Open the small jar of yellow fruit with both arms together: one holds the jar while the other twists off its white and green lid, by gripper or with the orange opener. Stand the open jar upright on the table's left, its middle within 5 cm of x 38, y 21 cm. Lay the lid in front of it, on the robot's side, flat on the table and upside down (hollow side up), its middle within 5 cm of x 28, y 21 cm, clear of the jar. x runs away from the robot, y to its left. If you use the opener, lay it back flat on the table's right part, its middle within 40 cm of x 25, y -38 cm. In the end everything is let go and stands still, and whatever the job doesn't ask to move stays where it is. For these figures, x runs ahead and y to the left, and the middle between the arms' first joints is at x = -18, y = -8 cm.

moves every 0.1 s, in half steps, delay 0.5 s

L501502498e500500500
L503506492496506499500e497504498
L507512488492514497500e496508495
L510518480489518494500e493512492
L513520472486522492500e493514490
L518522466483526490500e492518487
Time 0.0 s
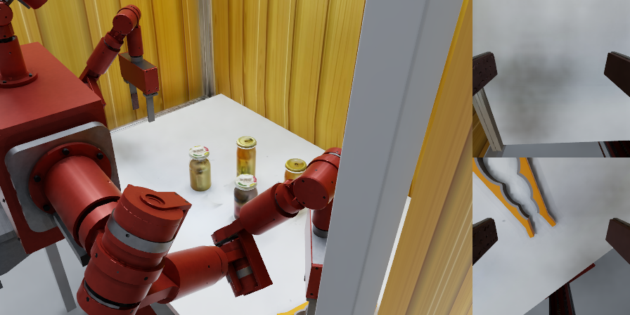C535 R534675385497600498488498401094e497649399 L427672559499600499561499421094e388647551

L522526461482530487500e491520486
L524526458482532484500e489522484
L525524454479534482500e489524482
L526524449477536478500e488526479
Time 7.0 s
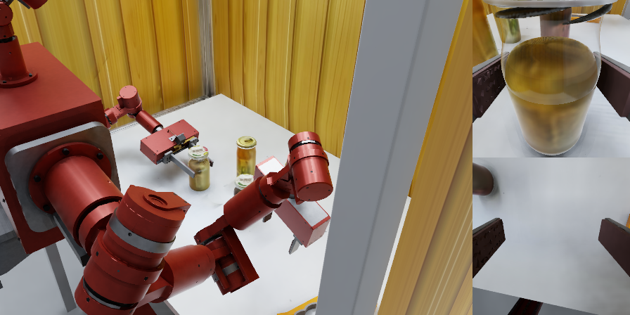C535 R523669423495594533558529424081e490651401 L477686505571525434432500427064e373676512

R499496502 L501496498
hold
hold
hold
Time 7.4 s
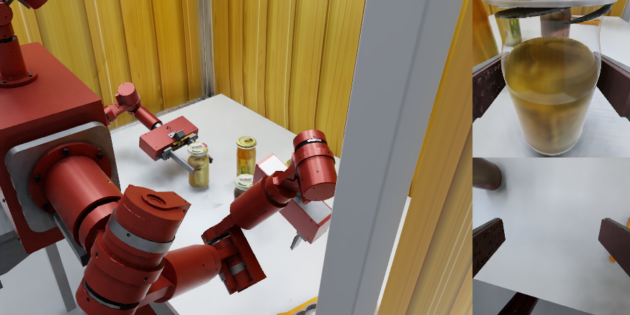C535 R523665423493593536565531431081e493650400 L476683506571525434432500426064e373676512

hold
hold
hold
hold
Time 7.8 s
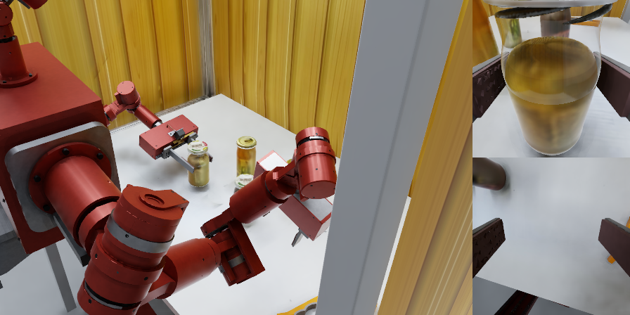C535 R523664423493593537566532432081e492647403 L476683506571525434432500426064e373676513

hold
L502502491e497502498
L506508465503502502490e492504494
L512516434504504505490e487506490
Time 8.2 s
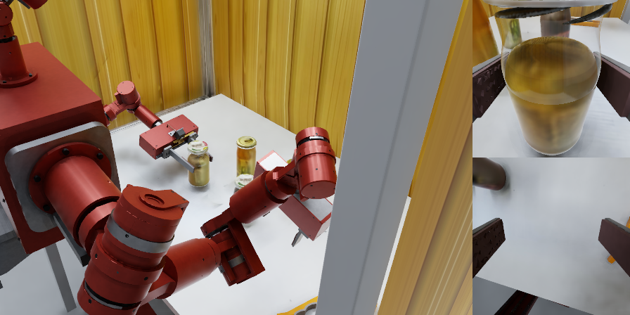C535 R523664423493593537566532432081e492647403 L477682506571525434432500427064e372676513

L513518407502506504490e484508485
L510512387502508501490e480510480
L505502381498508499490e481510478
L499494389497508498490e483508480
L494488408498506496490e486506485
L495490444498504496460e490504490
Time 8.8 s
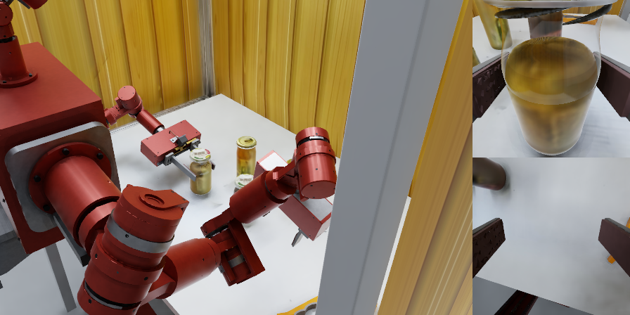C535 R523664423493593537566532432081e492647403 L479684496569528433431500428064e370677511

L497500480500502500460e498502496
L500502497500500500460
hold
hold
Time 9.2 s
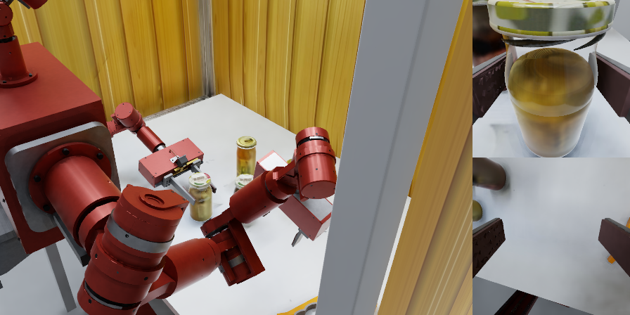C535 R523664423493593537566532432081e492647403 L480683471566525429427500432063e366679507

hold
hold
L500502500502500501525
L500500500500500500525
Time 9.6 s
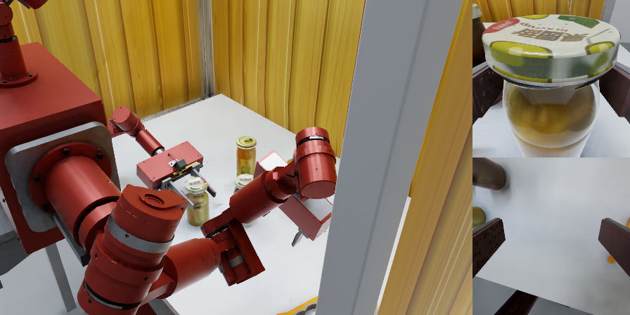C535 R523664423493593537566532432081e492647403 L480682466565524428426501433063e366679506

L500500500500500500518
hold
hold
hold
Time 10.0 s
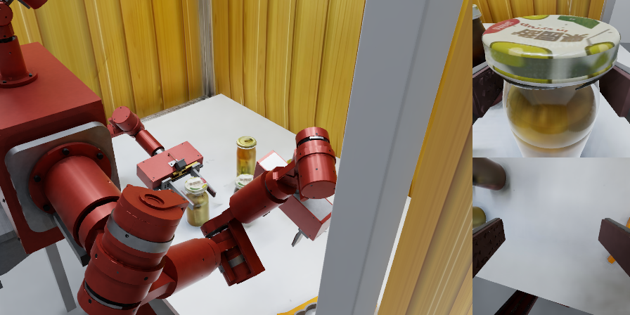C535 R523664423493593537566532432081e492647403 L480682467565524428426501433066e366679506

L498506503
L495512506
L492514507
L492516507
L495512506
L495510506
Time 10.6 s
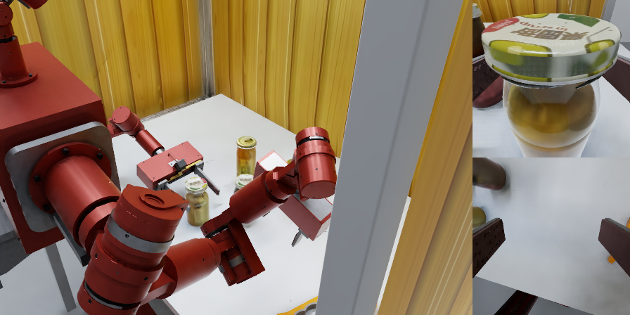C535 R523664423493593537566532432081e492647403 L480682467565524428426501433087e366679506

L494512505
L495510504
L499502502499500502460
L500500500500500503460
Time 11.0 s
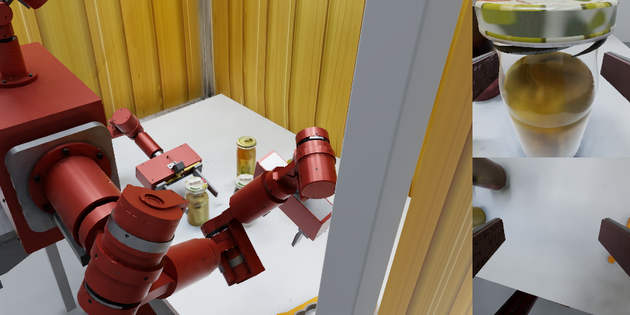C535 R523664423493593537566532432081e492647403 L478685468565524428426501433087e364679507

L500500500502500501460
L500500500500500500460
L500500500500500500460
L500500500500500500460
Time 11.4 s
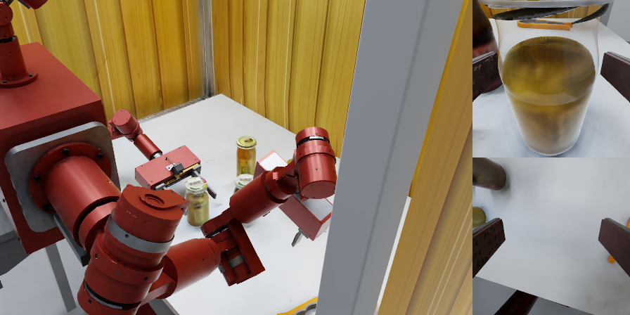C535 R523664423493593537566532432081e492647403 L477687468565524428426501433079e363679507

L500488500
L500476500
L500474500
L500472500
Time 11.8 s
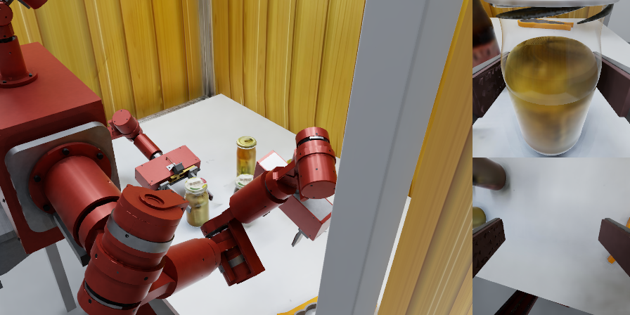C535 R523664423493593537566532432081e492647403 L477687469565524428426500433063e363679507

L501480498
L501494498
Le497498510
Le497498510
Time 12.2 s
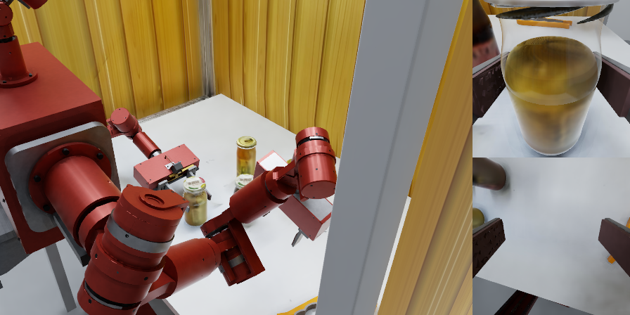C535 R523664423493593537566532432081e492647403 L476685469565526428426499433063e363679507

hold
hold
hold
hold
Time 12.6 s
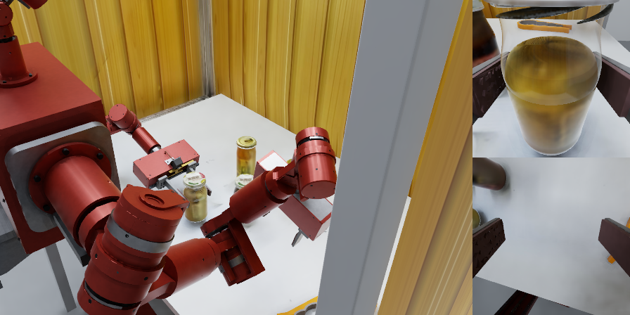C535 R523664423493593537566532432081e492647403 L477682469565526428426499433063e364679508

L520504477e513500492
L557514421497502500490e546498469
L576514377498504499490e566494452
L557504395e553494460
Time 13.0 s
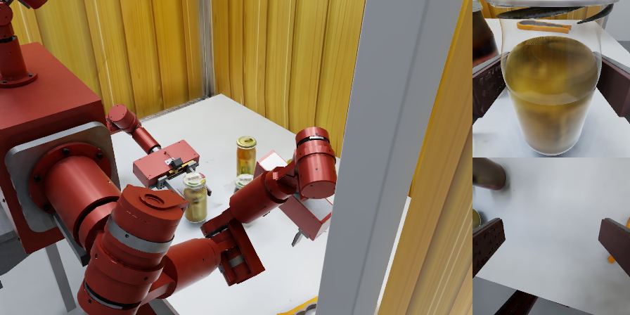C535 R523664423493593537566532432081e492647403 L477682469565526428426499433063e364679508

L524496455e522496484
L505498494
hold
hold
hold
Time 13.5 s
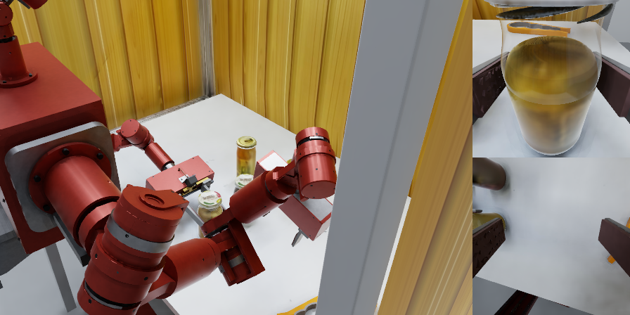C535 R523664423493593537566532432081e492647403 L488685451563525427425499434063e372678503

R500498503e500500500
R500490513501496496500e502498501
R502482527502492491500e504498501
R500476540502488487500e506496502
R495472549502484484500e508494503
R488468556502482484500e510492503
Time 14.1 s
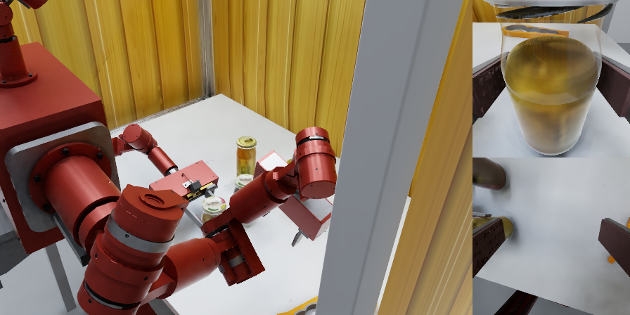C535 R523664423493593537566532432081e492647403 L490685448563525427425499434063e374678501

R479468562499482484500e512490504
R469472564499480484500e512490504
R459478561498476486500e515490504
R449488554494476488500e516490502
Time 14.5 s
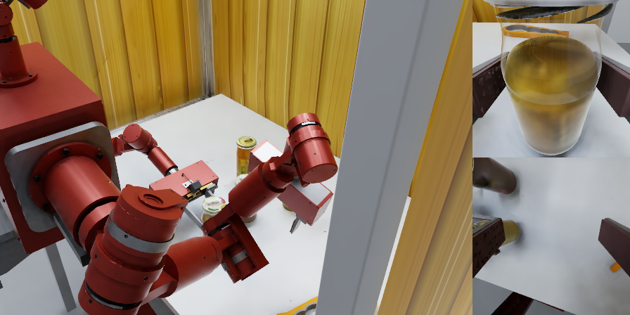C535 R522660430496593537573528437081e493646403 L490685448564525427425499434063e374678501

R442498547492478491500e516488502
R438508536489480494500e516488502
R438516526485482496500e519488502
R442524514484486498500e519488502
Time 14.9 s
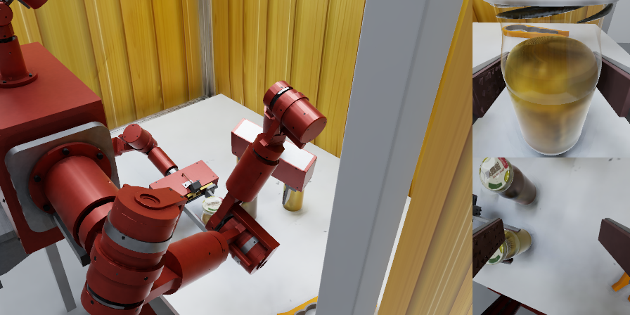C535 R516654443501593537584519449081e495644404 L490685448564525427425499434063e374678501

R448528503483490500500e517490500
R454530495480492500500e514488501
R463530490482494501500e514490501
R471528486483498502500e514492498
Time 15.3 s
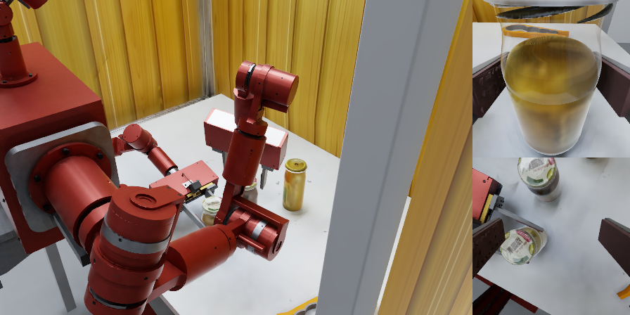C535 R503654452501595530592511461081e499642405 L490685448564525427425499434063e374678501

R478524486484500501500e510494500
R484518488490500500500e507494500
R492510491494500501500e506498499
R500502497e502498501
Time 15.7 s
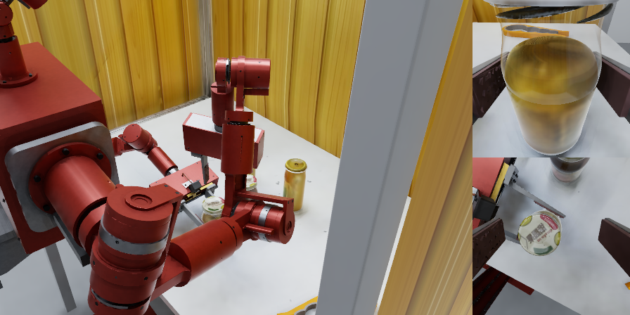C535 R492660453499599517594506467081e502640405 L490685448564525427425499434063e374678501

hold
hold
hold
hold
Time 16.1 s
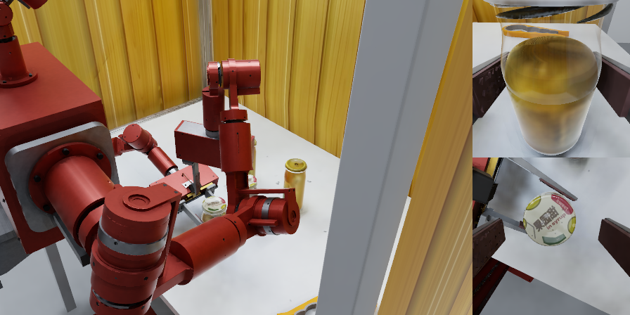C535 R488665450499600507594504466081e504639405 L490685448564525427425499434063e374678501

R499508502496500499494
R498514503494500498494
R498518503492500497500
R498522503491500498500
R499514502
R499512502
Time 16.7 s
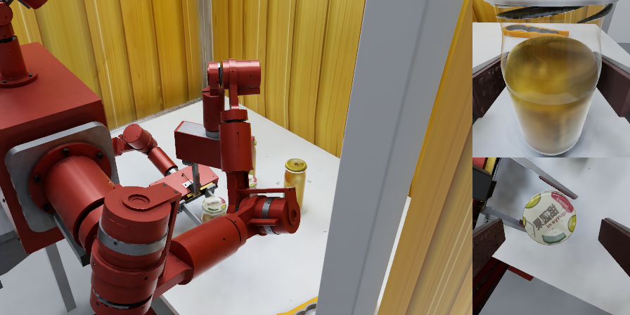C535 R488665450498600505594503466079e504638405 L490685448564525427425499434063e374678501

R499518502
R500516500
R500512500
R500514500
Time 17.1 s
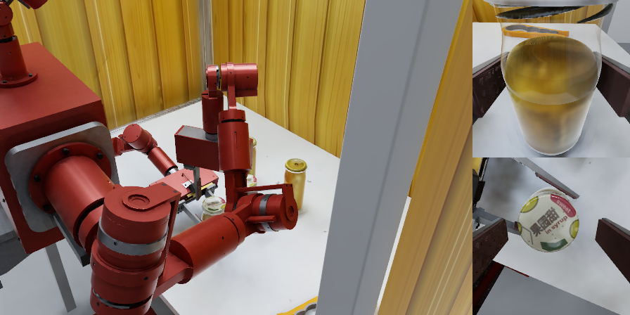C535 R488669450500600500594500466076e503639405 L490685448564525427425499434063e374678501

R501510498
R500506500
R500506500
R500504500498500499460
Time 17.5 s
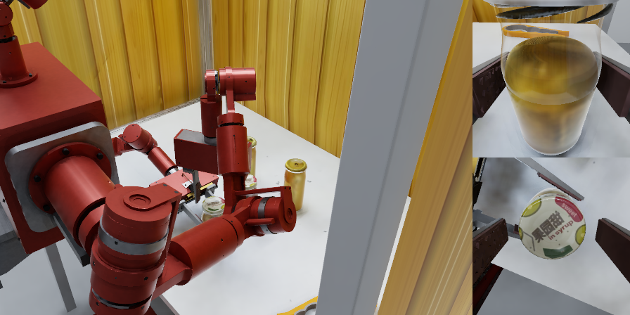C535 R487672451500600500594500466076e503640405 L490685448564525427425499434063e374678501

R500500500498500499460
R500498500500500500460
R500500500500500500460
R500500500500500500460
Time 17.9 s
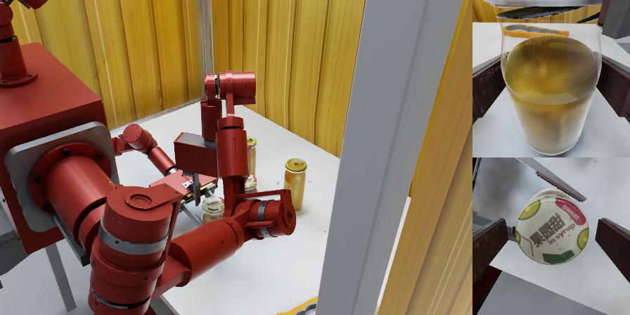C535 R487674451500600500594500466076e503641404 L490685448564525427425499434063e374678501

R500500500500500500460
R500500500500476500490
R500500500500452500490
R500500500500424500490
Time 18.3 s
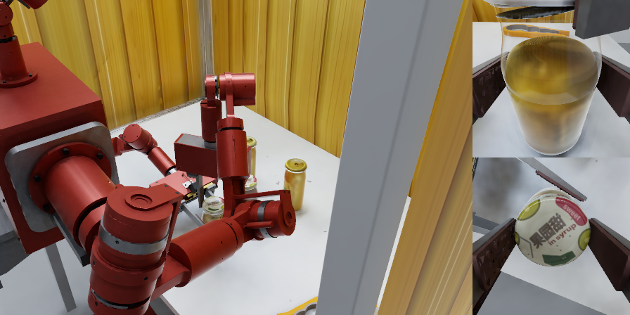C535 R487675451500600500594500466057e503641404 L490685448564525427425499434063e374678501

R500500500500406500490
R501500498500404500490
R503500500500400500490
R503500500498400499490
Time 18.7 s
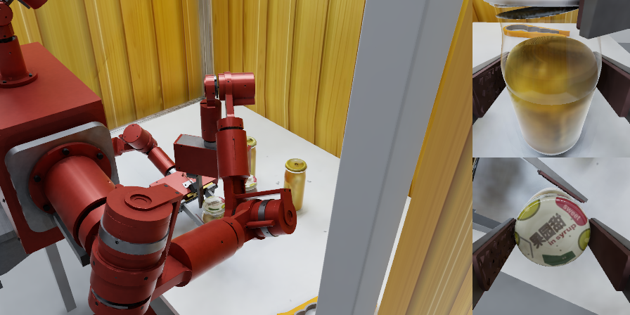C535 R487674451500600500597500475057e504641404 L490685448564525427425499434063e374678501

R500500500498404499490
R498500499500420500490
R500500500500432500490
R500488500500464500490
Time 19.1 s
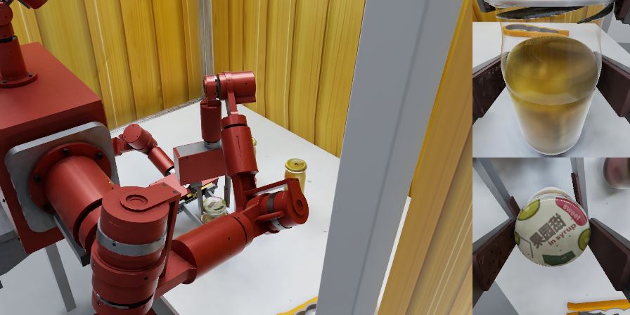C535 R487675451500600500588500547057e509637403 L490685448564525427425499434063e374678501

R500476500
R500472500
R498472499
R498478499
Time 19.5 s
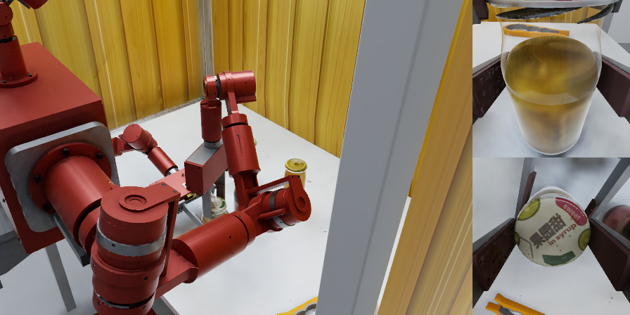C535 R487675451500600500538500593057e510636403 L490685448564525427425499434063e374678501

R499490502
hold
hold
hold
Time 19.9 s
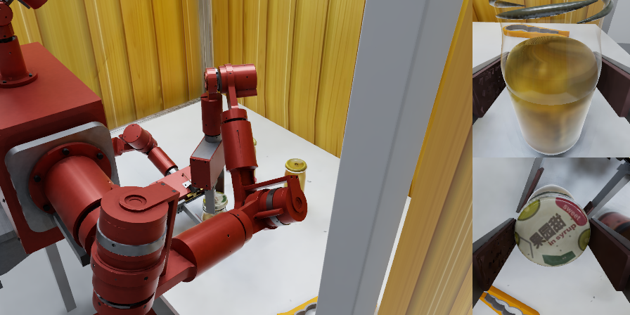C535 R488670451500600500530500596057e508636404 L490685448564525427425499434063e374678501

L494502521e495500514
L473502572499498502490e473500545
L450492623e452498577
L436480642e443492589
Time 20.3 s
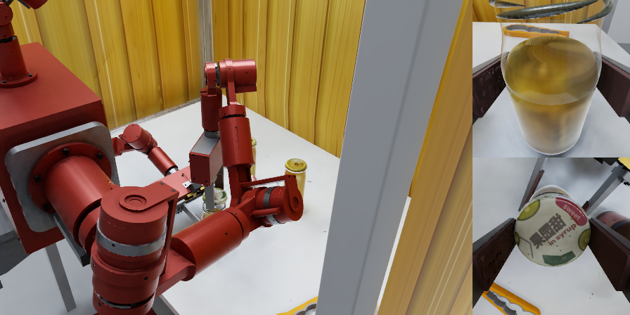C535 R488668451500600500530500596057e506635406 L490685448564525427425499434063e374678502

L439468627503498500490e446486582
L458474579e463488552
L484490528e486496519
L496498505
hold
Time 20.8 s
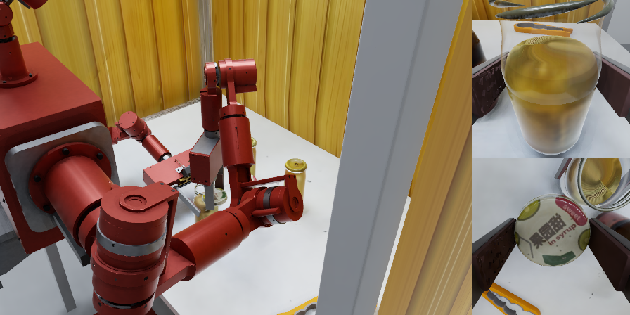C535 R488668451500600500529500596057e506635406 L482683466564525427425498434063e368678511

hold
hold
L520506543500488500490e496498505
L559520657500456503490e493492520
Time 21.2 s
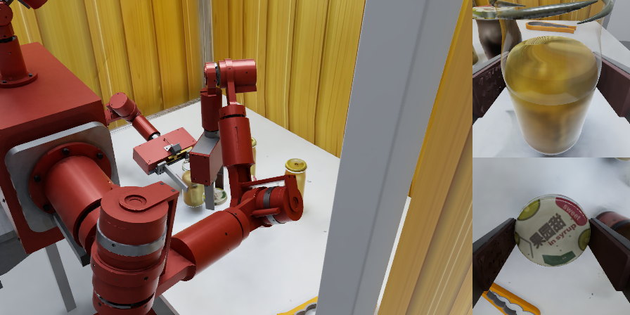C535 R487668451500600500529500596057e506635406 L475679480565526428426499433063e361676522

L578526785500424503490e486486535
L554518857503412500490e486482542
L519504707503450500490e495488524
L496494675502458497490e496490519
L488494676501458496490e494490518
L491492596502478497490e497494510
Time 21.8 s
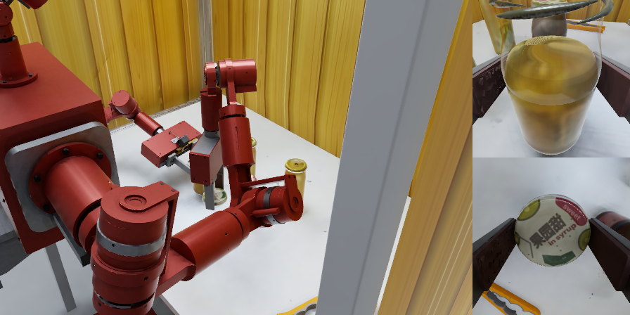C535 R487668451500600500529500596057e506635406 L483682504579526445444498418063e360675524

L500498507
hold
hold
hold
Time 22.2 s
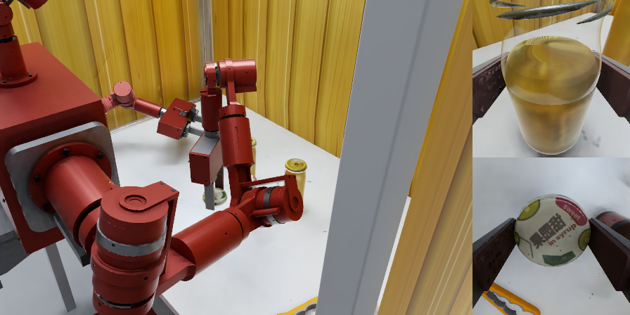C535 R487668451500600500529500596057e506635406 L487683556596525485485500401063e358672530

R501494506508496503490 L499508502
R502488511516494505490 L500518500
R505484514521494506490 L500518500
R504484515524492508490 L500514500
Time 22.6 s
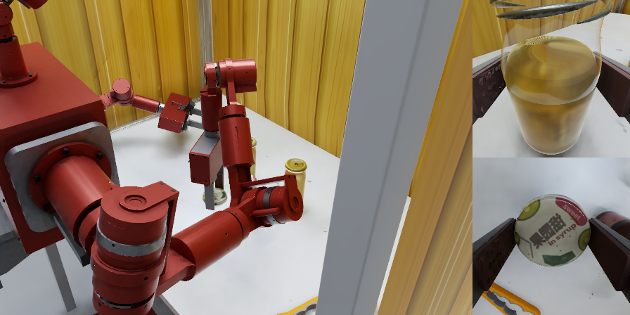C535 R487668451500600500529500596057e506636405 L486683563596525490490500401063e358672531

R505484516524492508490 L500510500
R504484518524492508490 L500508500
R504482518525492506490 L500506500
R504484515525492506490 L500504500
R502484517526492509490e496532475 L500502500500500500532
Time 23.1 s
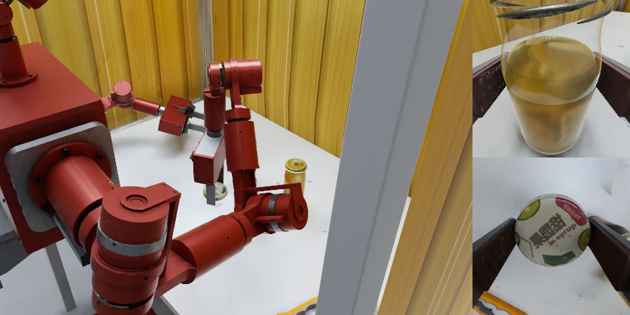C535 R488665453497599512525489596057e508637403 L486686563596525490490500401063e358672531

R504484518526492509490e491534476 L500502500500500500532
R504484518527492508490 L500502500500500500523
R502486517527492508490
R502486517526492509490
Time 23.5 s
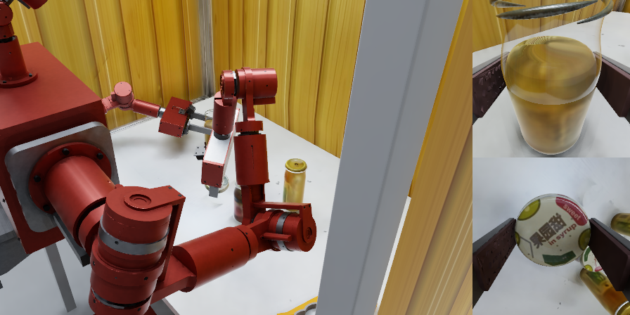C535 R488661457490595531519472594057e511642397 L486687563596525490490500401063e358672530

R503484520526492509490
R503486520527492508490
R503486520528492509490
R503486520528490509490e476538469 L500492500
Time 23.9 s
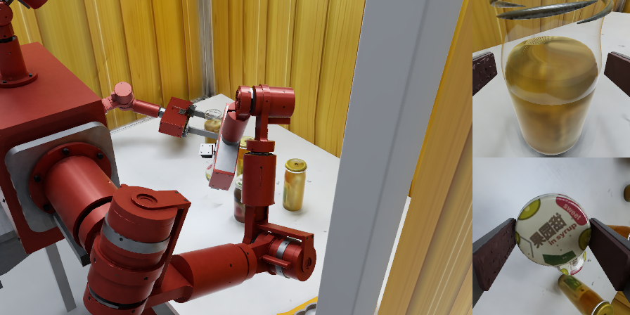C535 R489657461481586548515454588057e511649391 L486687563596524490490500401094e358672530

R503486520528490509490e474534471 L500484500
R501488518527492510490 L500482500
R502490517526492509490 L500482500
R503488520528492509490 L500480500
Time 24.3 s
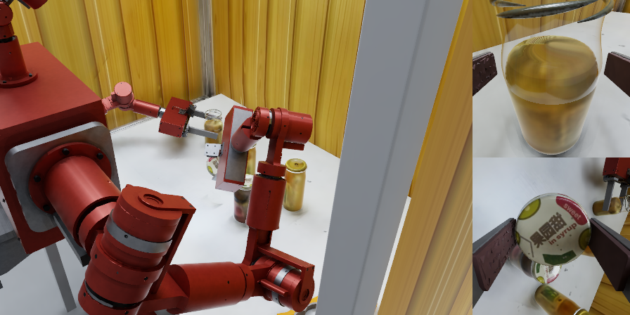C535 R489654466472572563512438577057e510656384 L486687563596524490490500401094e358672530

R502488521530490510490 L500482500
R502488521528490509490 L500482500
R502488521527490510490 L500482500
R500490520529490512490 L500482500
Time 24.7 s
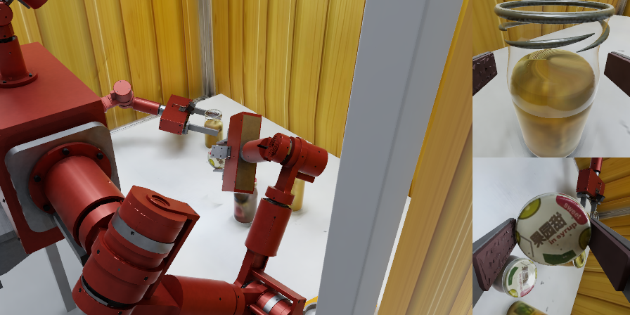C535 R490651470462555575511423563057e505663377 L487684563597524491491499400094e358672530

R500488520530492510490 L500482500
R502490521528492509490 L500482500
R501490518526490509490 L500484500
R500494513517494508490 L500488500
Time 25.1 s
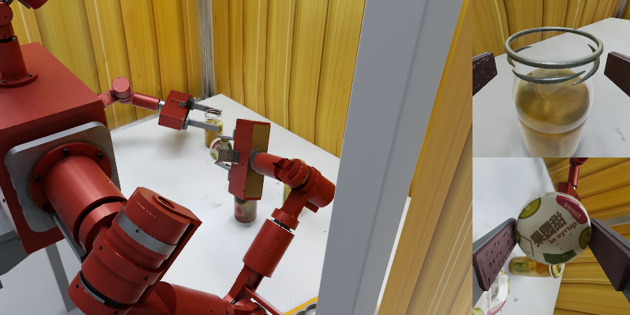C535 R490648475454535581512412545057e499668372 L487680563597524491491499400094e358672531

R499496512515496506490 L500490500
R500494513518494506490 L500488500
R502494514518492506490 L500488500
R500496507510496503490 L500494500
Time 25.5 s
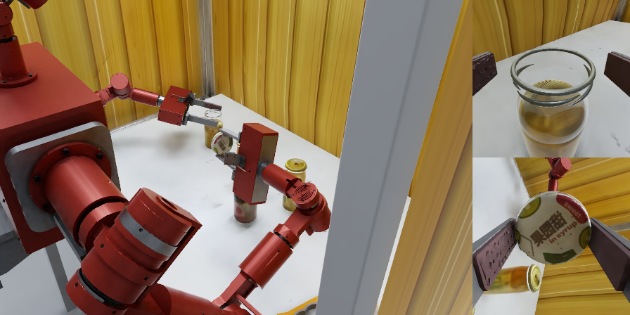C535 R491646479446513583516405525057e494670372 L487676563597524491491499400094e358671532

R499488504508498503490 L500492500
R500484507512496504490 L500484500
R501480506506498502490 L500480500
R500476503e515496496 L500482500
